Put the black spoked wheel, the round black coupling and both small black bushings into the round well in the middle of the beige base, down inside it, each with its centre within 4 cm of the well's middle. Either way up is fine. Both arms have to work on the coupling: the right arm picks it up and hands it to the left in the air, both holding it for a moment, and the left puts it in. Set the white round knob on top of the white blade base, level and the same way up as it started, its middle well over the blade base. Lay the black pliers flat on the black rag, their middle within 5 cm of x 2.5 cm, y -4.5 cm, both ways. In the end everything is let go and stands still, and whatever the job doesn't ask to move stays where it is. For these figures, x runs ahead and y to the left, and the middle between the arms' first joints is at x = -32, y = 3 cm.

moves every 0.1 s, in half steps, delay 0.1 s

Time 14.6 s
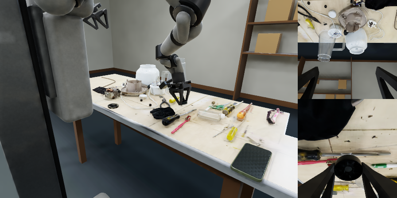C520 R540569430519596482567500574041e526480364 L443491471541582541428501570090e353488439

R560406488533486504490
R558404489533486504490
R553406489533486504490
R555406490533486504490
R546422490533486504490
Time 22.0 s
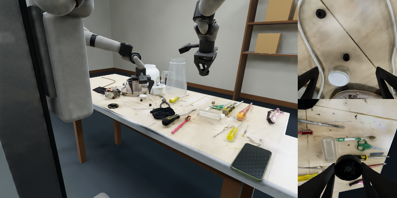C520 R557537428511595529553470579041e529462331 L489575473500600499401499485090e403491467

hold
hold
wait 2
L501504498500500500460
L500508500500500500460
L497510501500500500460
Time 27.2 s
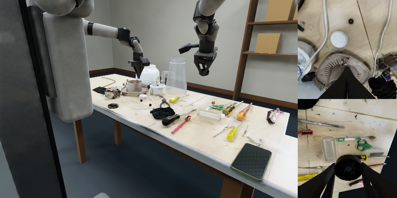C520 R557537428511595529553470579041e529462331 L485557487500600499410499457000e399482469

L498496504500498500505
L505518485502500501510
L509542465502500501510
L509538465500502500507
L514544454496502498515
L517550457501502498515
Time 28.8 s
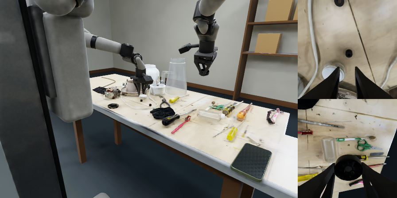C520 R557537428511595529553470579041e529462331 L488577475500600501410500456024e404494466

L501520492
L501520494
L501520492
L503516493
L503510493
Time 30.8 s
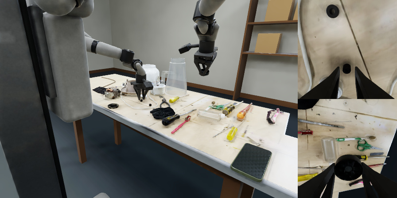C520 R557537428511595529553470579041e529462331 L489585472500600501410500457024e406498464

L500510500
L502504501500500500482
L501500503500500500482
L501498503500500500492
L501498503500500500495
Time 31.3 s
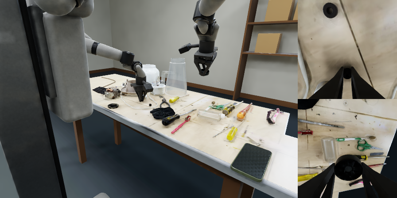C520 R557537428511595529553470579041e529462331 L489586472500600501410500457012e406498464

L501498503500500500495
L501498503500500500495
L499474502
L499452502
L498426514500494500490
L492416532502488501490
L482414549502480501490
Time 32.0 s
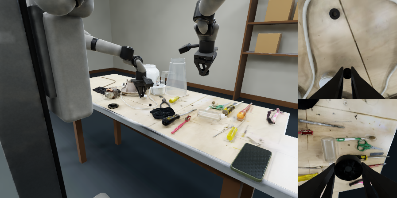C520 R557537428511595529553470579041e529462331 L488576472499600499411499455012e404493466

L479412561503476499490
L476412564502474501490
L474414558502476501490
L481426548502480501490
L483438543502482501490
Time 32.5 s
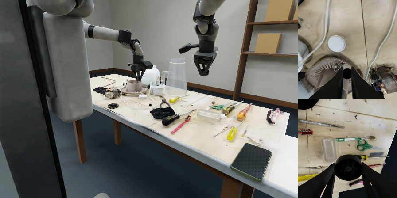C520 R557537428511595529553470579041e529462331 L484556486500600500421500439012e399484468

L490464522500490500490
L494482508
L496494498
L496496498
L496496498
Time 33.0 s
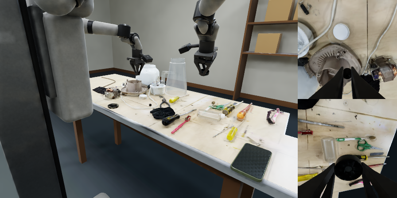C520 R557537428511595529553470579041e529462331 L483552489500600501423500436012e398481469

L496496498
L498496499
hold
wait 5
L492498523500490500490
L486498542500480500490
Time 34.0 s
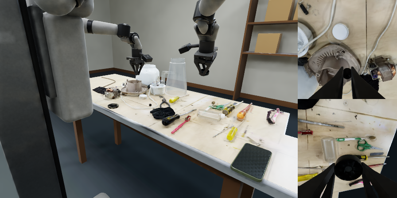C520 R557537428511595529553470579041e529462331 L483552489500600500424500435012e398480469

L479498567502470501490
L472502573499466502490
L478504554500474500490
L482510551500474500490
L477520556497470501490e514502502
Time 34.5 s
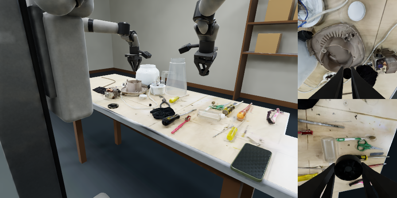C520 R557537428511595529553470579041e529462331 L478549503500600502441501419012e398480470

L481520546497476501490e514500502
L494526532501488498490
L504536526502494496490
L500556520
L496572509
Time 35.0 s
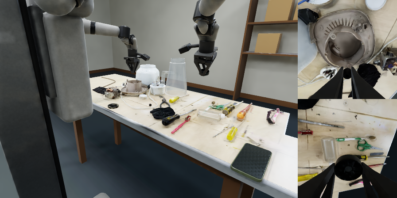C520 R557537428511595529553470579041e529462331 L474556514500600501455501411012e401483469

L503576497
L506572496
L505564498
L503558497
L504550495
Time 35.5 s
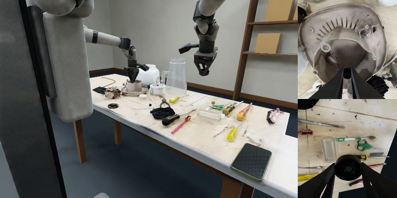C520 R557537428511595529553470579041e529462331 L474571514499600500454500411012e404490468

L503542497
L504526500500502500514
L504514500500502500510
L505506498500502500508
L504504500
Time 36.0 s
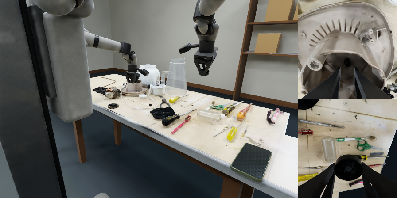C520 R557537428511595529553470579041e529462331 L474577514499600500454500411021e405493467

L503480499
L503456499
L502432501
L499420508
L498422499
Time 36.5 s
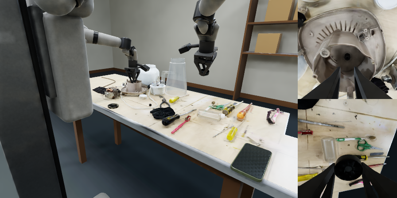C520 R557537428511595529553470579041e529462331 L475566514500600500454500411021e403488468

L500424491
L510428467500510500500
L519430452502518501500
L523444444502520501507
L519454452500518500507
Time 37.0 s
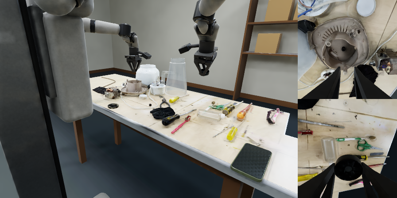C520 R557537428511595529553470579041e529462331 L478550507500600501446500416022e400479470

L507476475499508502505
L499494493
L496502498
L497504497
L498504499
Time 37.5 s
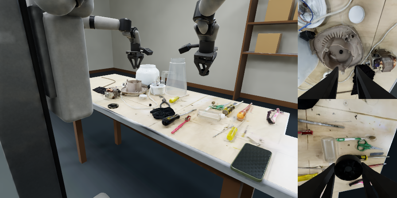C520 R557537428511595529553470579041e529462331 L480545502499600500442500419027e402478470

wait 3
L510518483500504500500e507510499
L537562436497512501500e530536496
L573610371497522503500e562566488
L596636309493532501500e588588476
L597622287495536498500e590590466
L586580317499532493500e578572463
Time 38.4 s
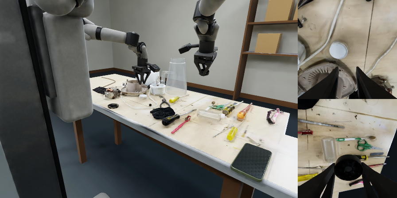C520 R557537428511595529553470579041e529462331 L491566475496600499430496429027e411487467

L558542379501520492500e552544471
L530512452502508495500e524518486
L512500499
L503500508
L502498505
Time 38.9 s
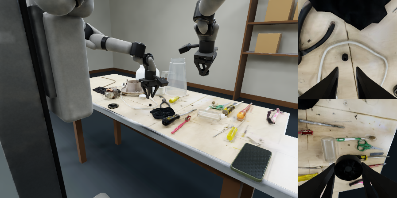C520 R557537428511595529553470579041e529462331 L500575454499600499421498438027e420496462

L503498503
L505498504
L503498503
hold
hold
hold
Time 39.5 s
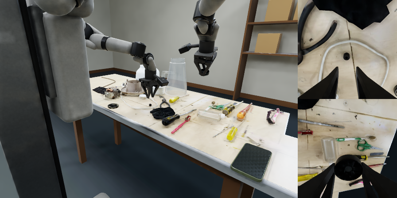C520 R557537428511595529553470579041e529462331 L501575455499600500422499438027e420496462

L501512503
L501522503
L499528502
L501518494
L505514494
L506512496
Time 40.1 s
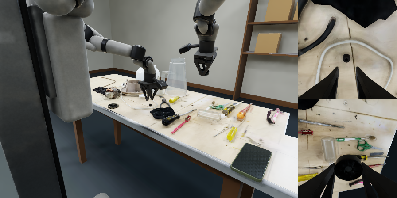C520 R557537428511595529553470579041e529462331 L500579456499600500422499437027e420498462

L504514495
L502514495
L503514497
L504514495
L504510495
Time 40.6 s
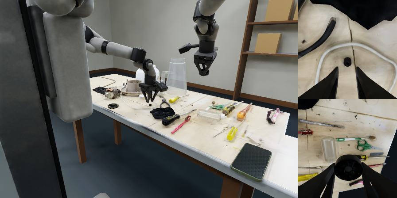C520 R557537428511595529553470579041e529462331 L500582456499600500422499437027e421500461

L502506495
L504502495
L504500495
L503500497
L503500497
L503502497
hold
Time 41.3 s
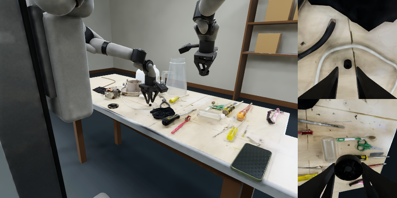C520 R557537428511595529553470579041e529462331 L501582456499600500422499438027e421500460

hold
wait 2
L500508500
L501516498
L500516496
L500512496
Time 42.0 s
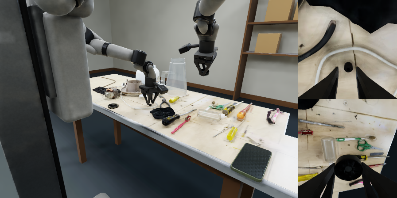C520 R557537428511595529553470579041e529462331 L501584456499600500422499438027e421501460

L501506498500500500478
L500502500500500500478
L501500498500500500489
L500500500500500500495
L500500500500500500495
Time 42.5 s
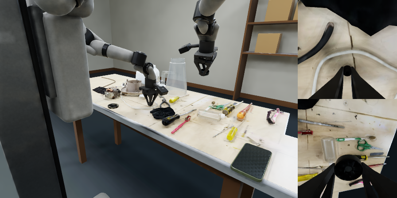C520 R557537428511595529553470579041e529462331 L501585456499600500422499438012e421501460

L500500500500500500495
L499474502
L499448502
L490424522500494500490
L481416546502486501490
L468420567501478503490
L467420575502476501490
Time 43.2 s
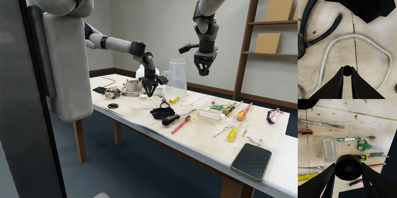C520 R557537428511595529553470579041e529462331 L500572460500600499425499434012e419495463

L466422577502476501490
L462424575499476502490
L468434562499478502490
L474442554502482501490
L483470523499492502490
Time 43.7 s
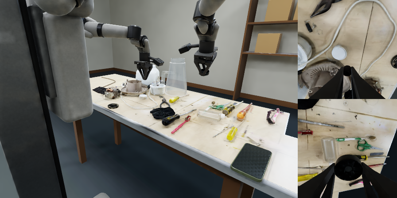C520 R557537428511595529553470579041e529462331 L493553478500600500440500420012e411484468

L491488505
L495498496
L495498496
L495498498
L495498498
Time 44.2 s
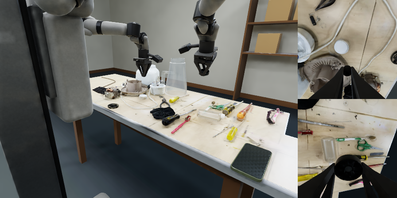C520 R557537428511595529553470579041e529462331 L492552479500600500441500419012e410482469

L496498498
hold
hold
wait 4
L490500528500494500490
L477498556500488500490
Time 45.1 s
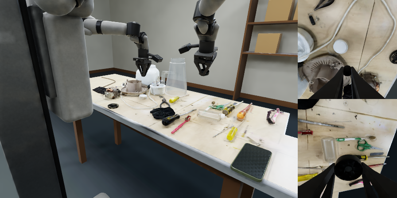C520 R557537428511595529553470579041e529462331 L491552479499600499442499419012e410482469

L481498553500490500490
L476504553500490500490
L475510552497490501490
L470506572500486500490
L475504557502490501490
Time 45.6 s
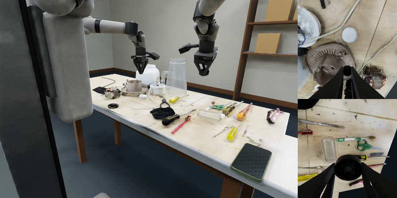C520 R557537428511595529553470579041e529462331 L487550492500600500449500414012e407481469

L478506549499490502490e497490503
L477510556497488501490e499492502
L473504575502486501490
L488496552503492497490
L487518544503494499490
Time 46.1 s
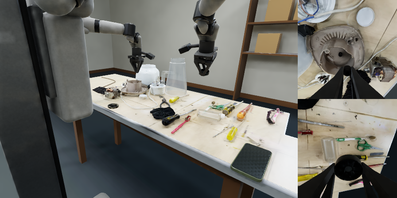C520 R557537428511595529553470579041e529462331 L481551506499600499458499409012e406480470

L487542544500496500490
L486562536
L495574511
L506574496
L505572498
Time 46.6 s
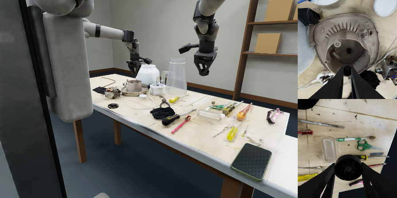C520 R557537428511595529553470579041e529462331 L477561514499600499461499408012e407485469

L504564500
L505560498
L505550498
L505542498
L504524500501500498514
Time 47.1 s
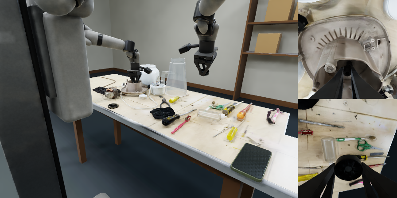C520 R557537428511595529553470579041e529462331 L477575514499600499461499408012e410492467

L506512501501500498509
L506504501501500498508
L506504501
L504480502
L504456502
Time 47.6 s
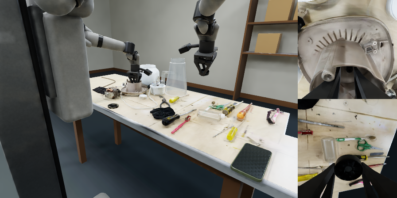C520 R557537428511595529553470579041e529462331 L478576514499600499461499408021e410492467

L502432501
L499420508
L498418504
L500422496
L510426472502500501525
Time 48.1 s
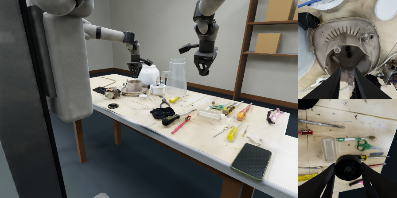C520 R557537428511595529553470579041e529462331 L479560513500600499461499408021e407485469

L519430452502500501525
L525442443500502500532
L520452450500500500518
L509474475500498500510
L501492494
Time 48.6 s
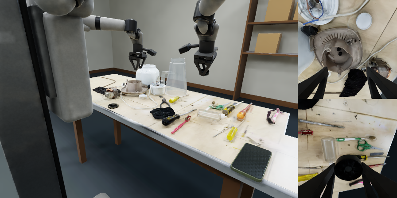C520 R557537428511595529553470579041e529462331 L484545502500600500460500408061e406478470

L496502500
L496502500
L497502503
L497502503
hold
R491500505505496502490 L501500492494502495500
R483500510514494504490 L503496484487502490500
R475502511520490505490 L505494480484504486500
R476502509523490503490 L509496475483504484500
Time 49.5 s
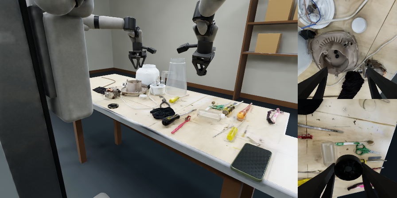C520 R554537430507593537550465579041e528462330 L484544499505600492460495408061e404478470

R474500508523490503490 L510498474481504483500
R474500510522490505490 L508498473481506483500
R474500510522490505490 L508498473483506484500
R475500511522492505490 L510498474482504486500
R482500505514496504490 L506500483489502491500e489502500
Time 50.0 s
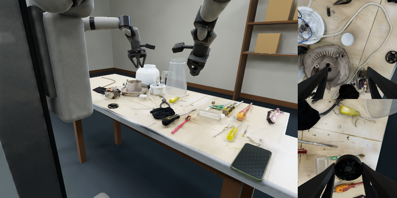C520 R548537432501585552544453576041e527463326 L486543494518596477457487411061e399481470

R484500506514494502490 L506498483490504489500e487502499
R480496511521492503490 L509494480487504485500
R473500512522490505490 L511492476481504483500
R482502505514494504490 L506500483489504491500
R486500507514494502490 L504502482489504491500
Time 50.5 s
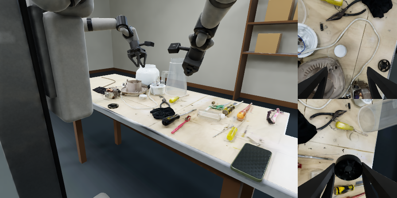C520 R542537435493576564542444571041e527465324 L488541489527590465453481414061e396483469

R483498510519492502490 L511494476485504485500
R475500511523490503490 L510492474481504483500
R488502503514494504490 L504500482489502491500
R491502505514494502490 L506498481490504489500
R485498509519492502490 L511492476485504485500
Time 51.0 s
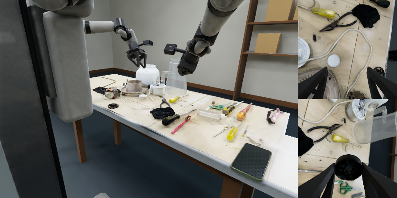C520 R536537437486566574538435565041e527468323 L489540484535582454449475418061e393487468

R475502511522490505490 L510492474481504483500
R483504508514494504490 L504500482489502491500
R484500511514494502490 L504500482490504489500
R479496513521492503490 L510492478485504485500
R472500514524490506490 L510492474481504483500
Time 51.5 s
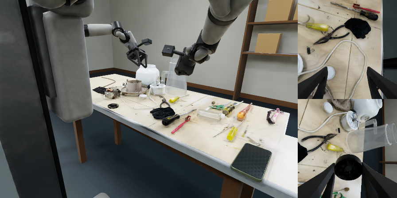C520 R531536439479552583535425556041e527472324 L492538479543569443443471423061e391491467

R481504509514494504490 L505498480489504491500
R483500510514494502490 L506498481487504490500
R478496514521492503490 L510492478485504485500
R471498516524490506490 L512494473480502482500
R479504508514494504490 L507500479487502490500
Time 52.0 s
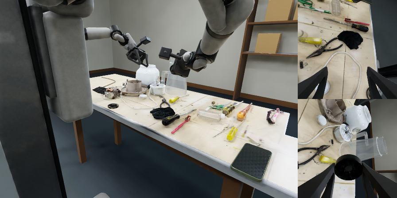C520 R526536441472540587534419548041e527477325 L493536475548558434439469428061e390494466

R481500509515494505490 L509498480488502488500
R479496513520490505490 L512492479485504485500
R472500514524488506490 L512492473480504482500
R479502508514494504490 L509498480485502489500
R481500509515494505490 L508496482488502488500e502510496
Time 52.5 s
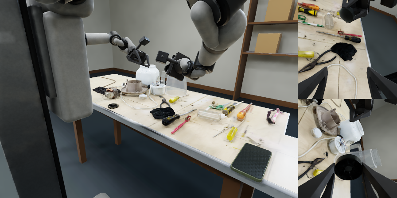C520 R520536444463525590534414538041e527486328 L494536469552543426433465434061e390500463

R477498512520492505490 L511492481485502485500e502512495
R471498516524490506490 L511494476481504483500
R478502510514494504490e486550502 L507500484487502490500
R483498510515494505490e484554502 L510500478487502490500
R474502508516492503490 L512496477486502487500
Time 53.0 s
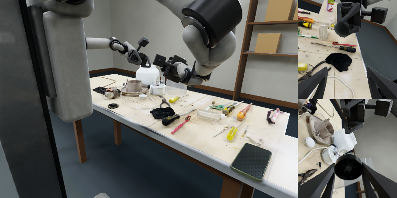C520 R517534446458510590533409526041e525495330 L496534465554529421429465439061e390504462

R465508509517490506490 L516496474485502485500
R476502509515492505490 L512500479488502488500
R488496508514496504490e477552507 L513498482493502492500e507504499
R490494507512496503490e473552501 L514498484e505496502
R481506503506494505490 L514502484
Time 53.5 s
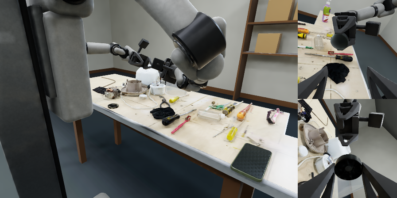C520 R513534448453498588534408517041e521504332 L498534459554517417425465444061e391507460

R477510503505494504490 L513496490
R489506504505498502490 L511496490
R490502502506498501490e477536503 L513496486
R494498504506498501490e475540502 L512496483
R488504501504496502490 L511496485
